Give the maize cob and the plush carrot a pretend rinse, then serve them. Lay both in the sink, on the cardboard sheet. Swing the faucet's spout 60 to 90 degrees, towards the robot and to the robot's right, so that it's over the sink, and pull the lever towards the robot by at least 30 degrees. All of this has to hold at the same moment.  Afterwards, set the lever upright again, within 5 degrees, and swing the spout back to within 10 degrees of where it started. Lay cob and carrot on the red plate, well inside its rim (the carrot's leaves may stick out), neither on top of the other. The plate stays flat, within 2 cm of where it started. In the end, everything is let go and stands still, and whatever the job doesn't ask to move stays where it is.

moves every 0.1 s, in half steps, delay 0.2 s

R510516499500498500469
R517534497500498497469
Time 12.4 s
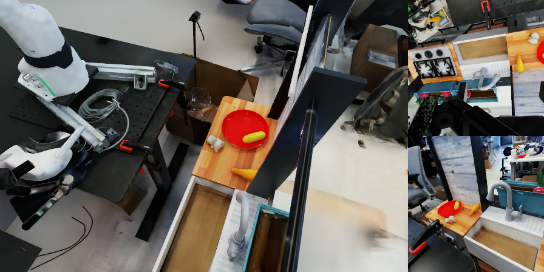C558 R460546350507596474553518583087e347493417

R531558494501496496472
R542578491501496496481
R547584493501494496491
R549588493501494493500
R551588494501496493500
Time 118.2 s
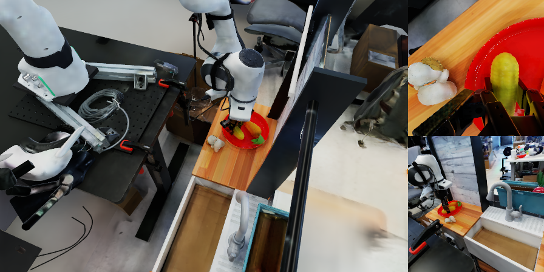C558 R527696379498600501582501557031e465538398

R525516497499508496490
R523516497500508497490
R516514498500506497490
R508510497
R504504499
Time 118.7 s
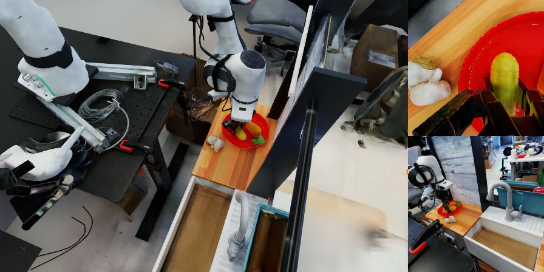C558 R530697379500600501584500554031e466540398

hold
R499494499
R499494499
R496494499
R496494499
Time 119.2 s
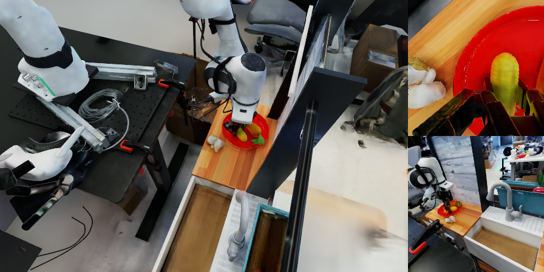C558 R531698379501600500585499553031e466542398

R496494499
R497494500
R497494500
R496494501
R496494501
R496494501
R496496501
R494496503
R493498501
R496498501
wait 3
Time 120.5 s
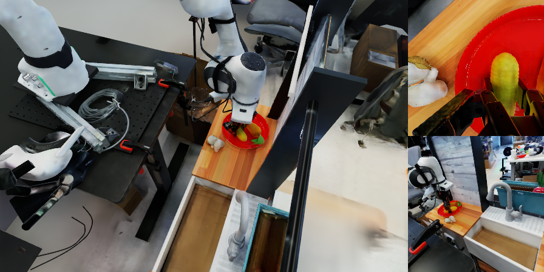C558 R531698379500600501585499553031e466541398

hold
R499504501500498500515
R500506500500498500515
R500506500500498500515
R500506500500498500508
R500486500
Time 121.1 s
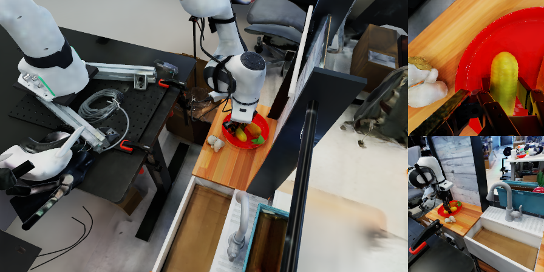C558 R530698379500600501585499553046e466541399

R500466500
R493426501
R486388503
R472364509500500503540
R458354514501500504540
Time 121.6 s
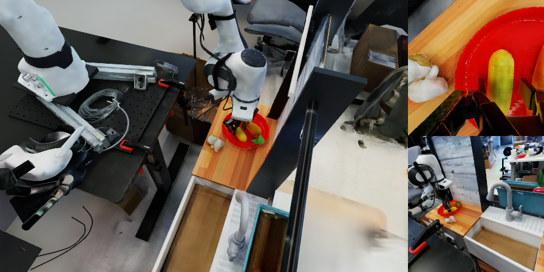C558 R531692379502600500584499554046e464535399

R455374514501500504538
R453400513501500504530
R463440506500500503521
R473470502499500504513
R483490497
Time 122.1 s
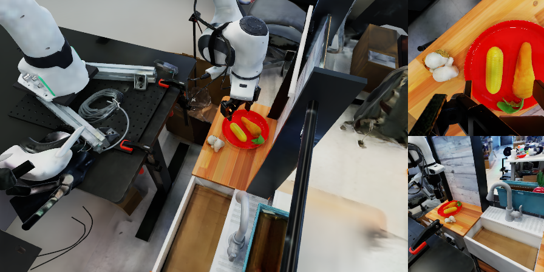C558 R527671381502600501584498554083e457519402

R491500494
R497500494
R501500493
R503498494
R503498497
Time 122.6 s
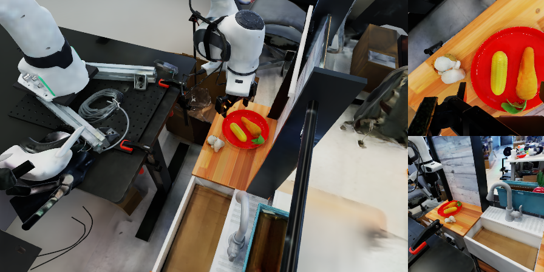C558 R524670381500600501584499554087e455516402

R506498500
R506500503
R506500503
R504500501
hold
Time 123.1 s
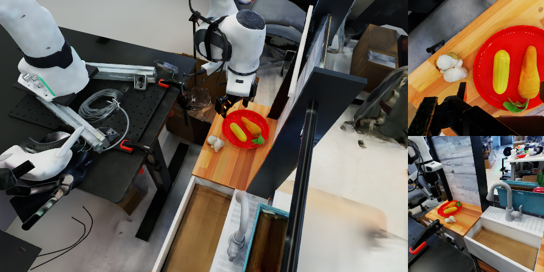C558 R524669381500600500584500554087e455516402

hold
hold
hold
hold
hold
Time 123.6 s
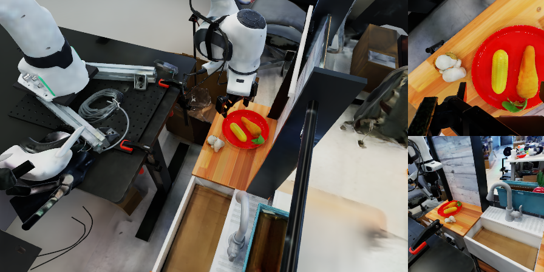C558 R525669381500600500584500554087e455516402

hold
hold
hold
hold
hold
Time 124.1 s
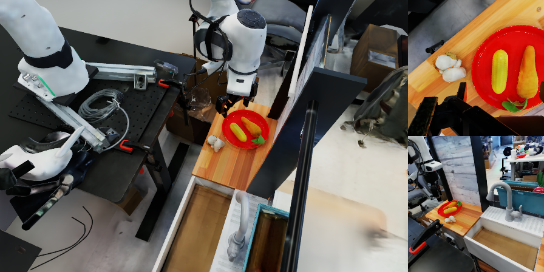C558 R525669381500600500584500554087e455516402

hold
hold
hold
hold
hold
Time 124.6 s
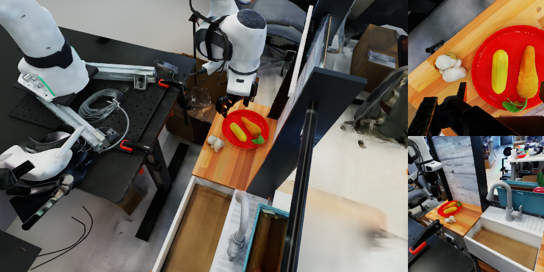C558 R525669381500600500584500554087e455516402

done
